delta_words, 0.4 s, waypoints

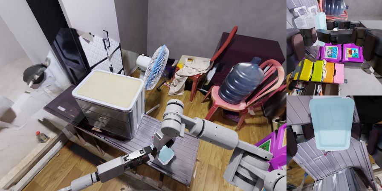R 124 861 341, -1 100 1, -81 0 -59, 80. L 32 805 299, 90 10 42, 11 -99 1, 101. Base. Camera 942, 0 73 69, 100 0 0

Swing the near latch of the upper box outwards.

R right 1 away 1 cw 23 close 49 L right 0 tipaway 0 close 1 B500500500
